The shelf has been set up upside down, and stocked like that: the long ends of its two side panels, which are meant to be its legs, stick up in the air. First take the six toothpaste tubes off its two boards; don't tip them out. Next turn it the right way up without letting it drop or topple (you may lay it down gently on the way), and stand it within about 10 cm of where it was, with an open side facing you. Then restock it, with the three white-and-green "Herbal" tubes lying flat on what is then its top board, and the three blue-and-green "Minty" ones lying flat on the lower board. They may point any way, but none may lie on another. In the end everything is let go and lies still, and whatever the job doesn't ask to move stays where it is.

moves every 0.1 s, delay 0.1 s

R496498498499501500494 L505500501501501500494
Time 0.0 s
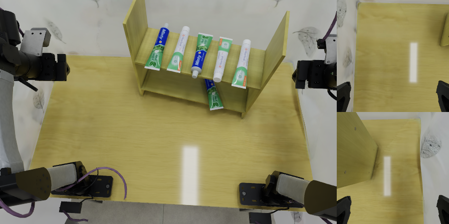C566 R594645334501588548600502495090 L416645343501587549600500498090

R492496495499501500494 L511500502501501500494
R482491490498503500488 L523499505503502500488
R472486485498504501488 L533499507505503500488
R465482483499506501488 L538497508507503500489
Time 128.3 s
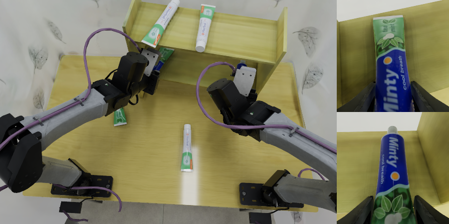C566 R553674345525556579596495473041 L486676363537559572589501454034

R486506540503492506500 L516502523506502495500
R484504536504492507500 L513504517506502495500
R481502528506492508500 L509504510504502496500
R481505522505492507500 L507503506503501497500
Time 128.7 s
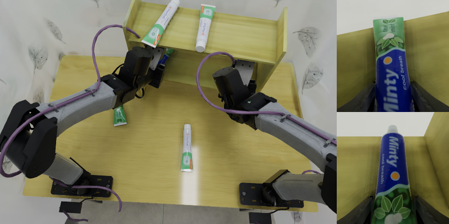C566 R555678355525557578596494474042 L489677369538555574588501453034

R482504515504493506500 L505503503502501498523
R484504511502494506500 L504503503502501498523
R486504508502494505524 L504504502501501499514
R487505507501494505524 L503506501
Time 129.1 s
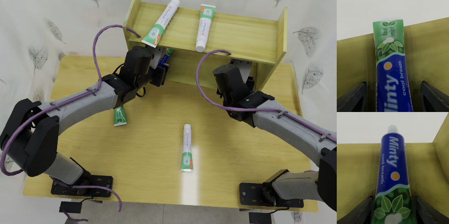C566 R554678357523556580597496475042 L490676370540553575588500453055

R487505506501495505515 L500508496
R488506505500495504500 L498508491
R487507500500495504500 L493509480
R486507495500495504500 L487508469
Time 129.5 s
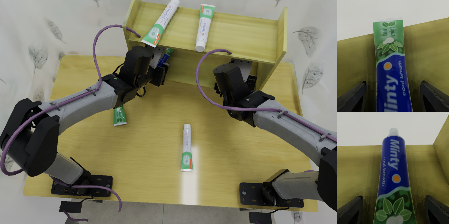C566 R553678358522555581597497476064 L490677370540553575588500453056

R484507482500495504500 L482504463
R483508469500495504500 L483503460
R483506459500497504500 L482507459499500500513
R486506456499498504500 L481512459498499500513
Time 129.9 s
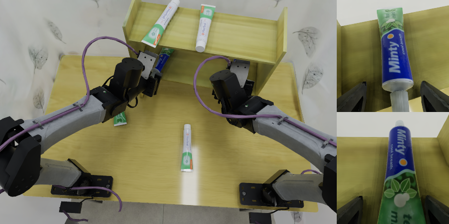C566 R550678352519554582598497479064 L484675360541551576588500453059

R488509456499500504500 L478518462497495501507
R490513455498500503500 L475523464497492501500
R489518456497500502500 L473530470496486501500
R487520458497500502500 L470534474496481501500
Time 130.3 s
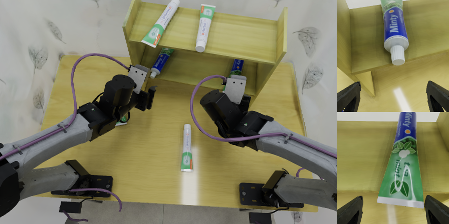C566 R545677339516554583598499482064 L478677348538550577590500456068

R485523460496500502500 L467536479496476501500
R483526462496500502500 L464537480497474501500
R482529464496501501500 L461536481498472501500
R481529465496500501500 L460535480499471500500
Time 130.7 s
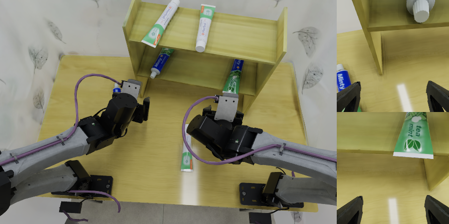C566 R539680328513555583599500485064 L472685342525553581596499471068

R480525466497500503500 L459534480500470500500
R478521467497500504500 L458534480500470501500
R477520467497501504500 L459534482499472502500
R477522466497501503500 L461533483499475503500
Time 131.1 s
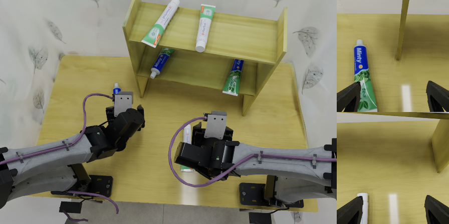C566 R530688316509557582599498490064 L462694336503554584600497498068

R479523466497501503500 L465531491500480503500
R481523466497500502500 L470530497500485503500
R482523466496500502500 L475528504501490503500
R481523465496500501500 L481524510501493502500
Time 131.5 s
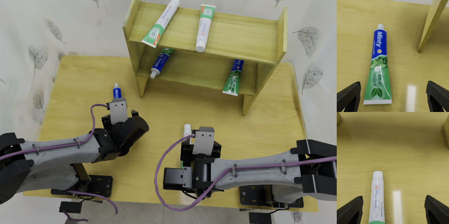C566 R521693305505557582600501493064 L455702335488555583599499515068

R483524466495500500500 L488517509502496501500
R486524469495501499500 L493512506
R492523474495502498500 L495509502
R497525481495502498500 L494510499
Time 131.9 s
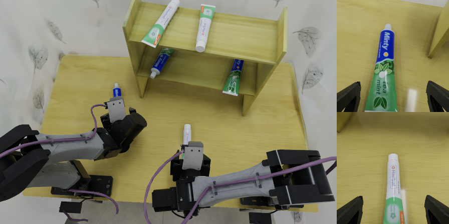C566 R513697296501557582600503496064 L453705339484553583598497521068

R501526487494502497500 L493511496498501503500
R503526490494501497500 L492512494497501504500
R502526490494501497500 L491513493497501504500
R502525490495501497500 L491513493497500504500
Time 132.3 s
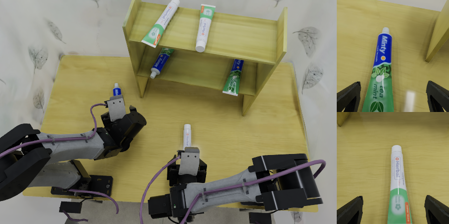C566 R511700294501557582600503496064 L454704340485552584598495520068

R503522491495501497500 L491513493497500504500
R504521493495501497500 L492512493497500504500
R504521495495501498500 L492512493497500504500
R505523496495501497500 L491512493497500504500
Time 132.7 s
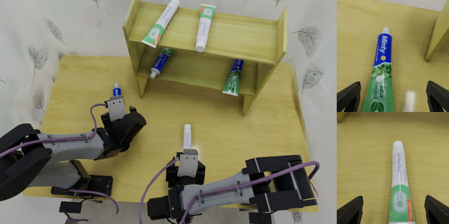C566 R510702293501558582600504496064 L453704340485552584598495520068

R507524496495501496500 L492512493497500504500
R509522496495501495500 L491512493497500504500
R510520496495500495500 L491512493496500504500
R510519496495500495500 L491512493496500504500
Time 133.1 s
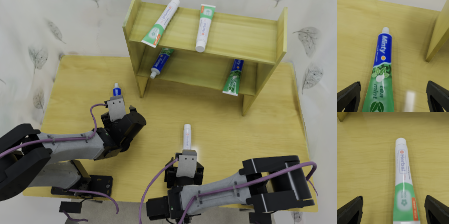C566 R509704293500558582600506496064 L453704340485552584598495520068

R511518496496501494500 L492512493497500504500
R510517496496501494500 L491512493497500504500
R510516496496501494500 L491512493497500504500
R510516497496501494500 L491512493497500504500
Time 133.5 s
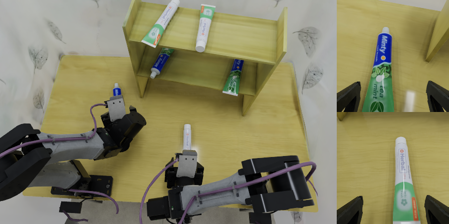C566 R509705293500558582600506496064 L453705340485552584598495520068

R510515497496501494500 L491512493497500504500
R510515496495501495500 L491512493497500504500
R510515496495500494500 L493510494497500504500
R510515496496500494500 L496506497498500503500
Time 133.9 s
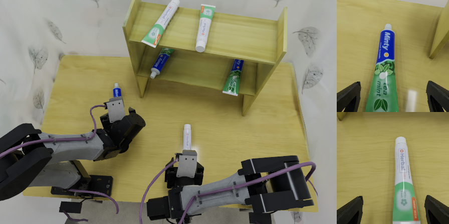C566 R509705293500558582600506496064 L452706339484553583598497520068

R510515496496501495500 L498502498
R510515496495501495500 L499501499
R510515497496501495500 L498501499
R510515497496501495500 L498501499
R510515496495501495500 L498501499
R510515496495501495500 L498501499
R510515496496501494500 L499501499
R510515496496501495500 L499501499
R510515496496501495500 L499501499
R510515497495501495500 L498501499
R510515497495501495500 L499501499
R510515496496501495500
R509515496496500495500
R510515496496500495500
R511517500495501494500 L498502501
R512519503495500494500 L497503503
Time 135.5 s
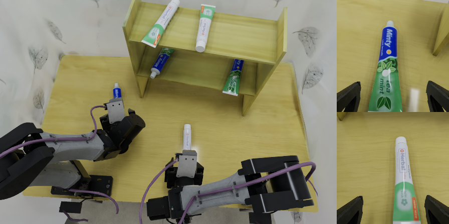C566 R509705293500558582600506496064 L451707338484554583598499520068

R514527510494500493500 L495506507
R517534516493499493500 L495508511500502499500
R516539521493499493500 L495511517501503498500
R514542521492497494500 L497512523502504498500
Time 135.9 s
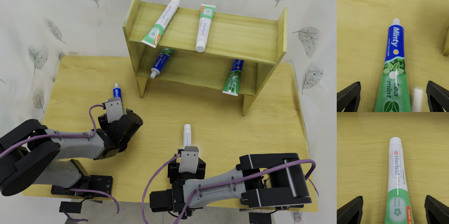C566 R513709298503559581600502495064 L448710340480555581598502522068

R507543516492496496500 L501515525503505497500
R503546512493496497500 L504515526504506496500
R499541505493496498500 L508513523505506495500
R499535501494496499500 L510509521506505494500
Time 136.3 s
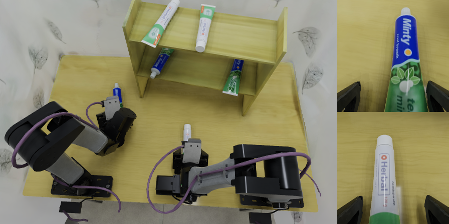C566 R516717305506560580600499494064 L444718344479557580598506521068

R500525498494497500500 L511506517507505494500
R502520496494498499500 L509506513505504495500
R504518495494498498494 L507508507503504497500
R507517494494499497494 L505509502500503499500
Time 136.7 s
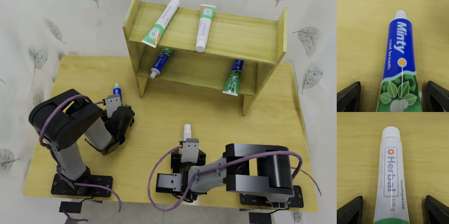C566 R514721307502560580600501497063 L445721350483552583598501520068

R508517494494499496488 L504508500498503499494
R509518494494499496488 L504508498497503499494
R509517494494499496488 L504509497496503498488
R509517494494499496488 L504509497496503498488
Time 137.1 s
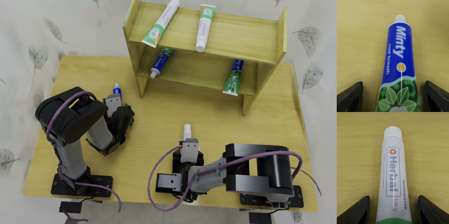C566 R514721307502560580600501497048 L445721351482550585598501520061

R509512494494499496488 L504509497496503498488
R509507494494499496488 L505508496496503498488
R508492493494499496488 L505501496496503499488
R508478493494499496494 L505493496496503499488
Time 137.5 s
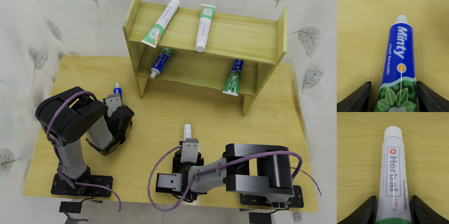C566 R514721307502561579600500497036 L445721351483550585598500520044

R506465495494497498494 L505487495496503499488
R505459498494496499494 L506482497498502498494
R507462500493495497504 L505479499500501498494
R512458505490491495500 L507472498501501498494
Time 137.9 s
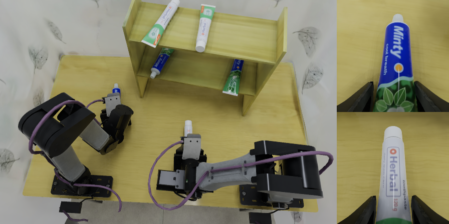C566 R514709306499562578600503498036 L445718349484554583598502518041

R514451510487487495500 L510463496502502497504
R514452510487485495500 L515463493503504497500
R509457507487484495500 L516469491504505497500
R505467503487483494500 L515479487502505499500
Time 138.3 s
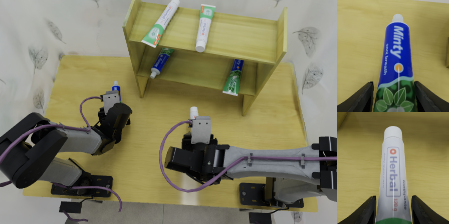C566 R519690312495568573600504503036 L447709346488554583599501514041

R502483498489486494500 L509485491502502500500
R503480498490486496500 L510485489503503499500
R504475499491486497500 L512485488505503498500
R504466501491486499500 L517483484506505497500
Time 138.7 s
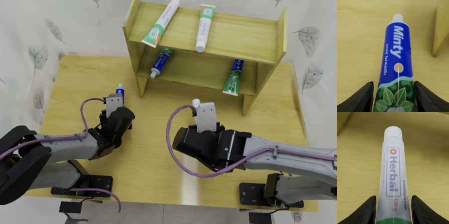C566 R523681314492573567599499513036 L451707342493555583600502507041

R500472500493489501500 L512486489506503497500
R502473498493488500500 L510486489505502498500
R505474498493487499500 L511485488505503498500
R507466499493487501500 L516482485505505497500
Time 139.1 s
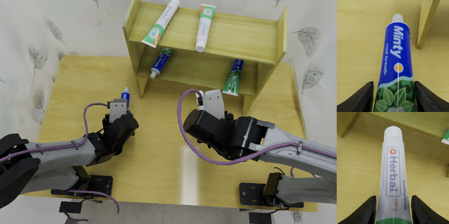C566 R526670317489576563598498520036 L456705336499554584600503499041

R503472499495489503500 L512483490505503496500
R503472497497488503500 L511484491505502497500
R505473496497488502500 L513483491505503497500
R508466498498488502500 L519479488505505496500
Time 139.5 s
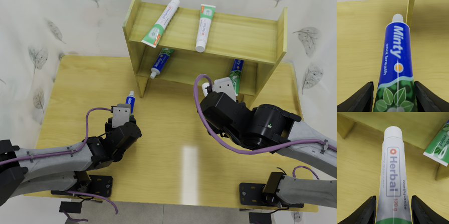C566 R531660318486578561597497525036 L460704331506554584600503491041

R503471498499490504500 L516478494506502495500
R505471496500489504500 L518476495506502495500
R508472495501489504500 L520473496505502494500
R511466496502489505500 L525470494505504494500
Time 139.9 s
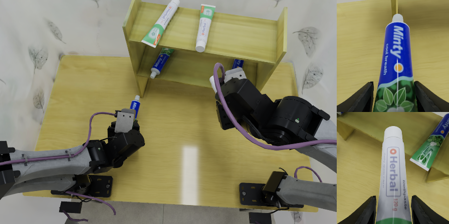C566 R537650319484578561595497530036 L464702327511554584599505484041

R505471496502490506500 L520472497505502493500
R505471494504490507500 L520472497505503494500
R507472494505490507500 L521471496505504494500
R512467494507490507500 L527467495505505494500
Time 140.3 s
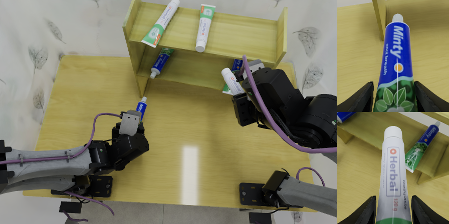C566 R545641318481575563595497533036 L469699324517553583597505477041

R505472496507491507500 L522469498505503493500
R501475495507490507500 L526465500504504493500
R499480495507490507500 L530463499503506495500
R502478496508491508500 L538457498502509495500
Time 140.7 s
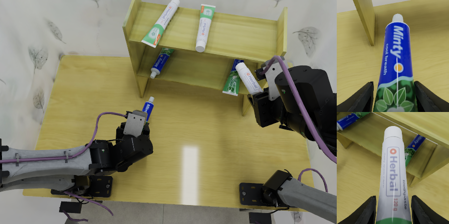C566 R552634316478570567594497534036 L474694322522553582596503472041

R499477497508491508500 L543455499501511495500
R493480498508490508500 L541458501500511497500
R488483500506490507500 L537463501499510498500
R486486501505491507500 L530469501500509498500
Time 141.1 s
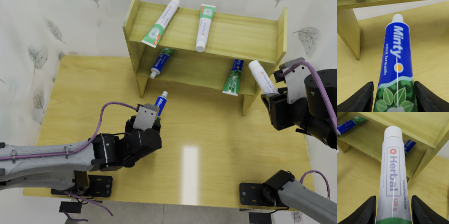C566 R558630314476566572594497534036 L486683322531552580593502463041

R483488504504492507500 L526472502500507497500
R483488504504492507500 L522474503500506497500
R483488504504493507500 L521474505500505496500
R483488504505493507500 L519473505500504495500
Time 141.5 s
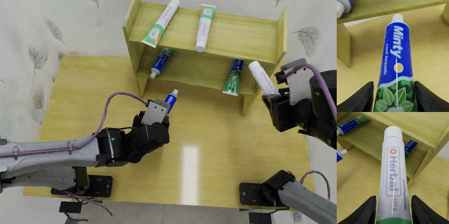C566 R559630314475566571593497536036 L492678322535555576590503457041

R483488504505493507500 L517475505501503495500
R484488505504494507500 L516477504501503495500
R484489505504494507500 L513480504501502495500
R484488505504494507500 L513479504501502494500
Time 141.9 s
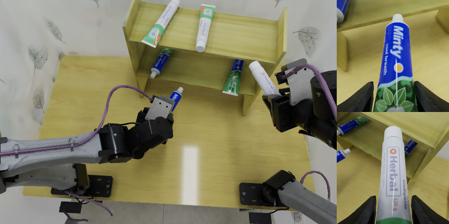C566 R559630313475565571593497536036 L495676323536556575589503454041

R483488505504494507500 L513477505501502494500
R483488505504494507500 L515475505502502494500
R484488505504494507500 L514476505502501494500
R484488505504494507500 L512479504502501493500
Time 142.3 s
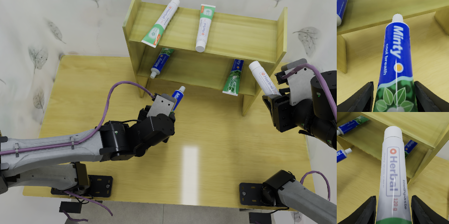C566 R559630313475565571593497536036 L496674323537557573588504453041

R484488505504494507500 L510481503502501493500
R483488505504494507500 L509482503502501493500
R483488505504494507500 L509482503502500493500
R485488506504494506500 L509482503502500493500
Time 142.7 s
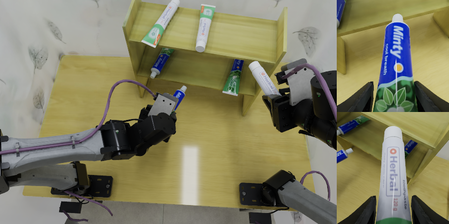C566 R559630313475565571593497536036 L497674323538557573588504452041

R485488506504495506500 L508481503502500493500
R486488506505495506500 L508481504502500493500
R486488506505495506500 L509481504502500493500
R486489506504496506500 L509481504502500493500
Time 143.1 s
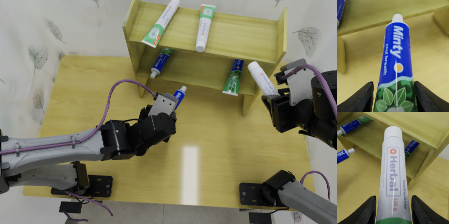C566 R558630313473565571593497537036 L497674323537557573588504452041

R486489506504496506500 L509481503502500493500
R486489506504496506500 L509481503502500493500
R486489506504496506500 L509481503502500493500
R486489506504496506500 L509480504502500493500
R488490506504496506500 L510480504503500492500
R489490506504496505500 L510480504503500492500
R489491506504497505500 L510480504503500492500
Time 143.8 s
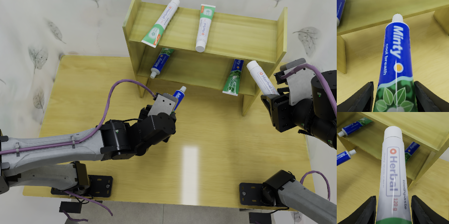C566 R557629313472564571592498538036 L496674323537558573588504452041

R490491505504497505500 L510480504503500492500
R491492505503497504500 L510480504503500492500
R491492505503497504500 L510480504503500492500
R491492505503498504500 L509481503502500492500
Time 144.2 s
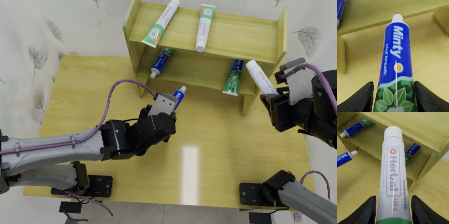C566 R557629313471564571592498539036 L497674324538557573587504452041

R491492505503497504500 L508484503502500494500
R492492505503498504500 L504489502501500496500
R491492505503497504500 L502494501
R491492505503497504500 L501495501
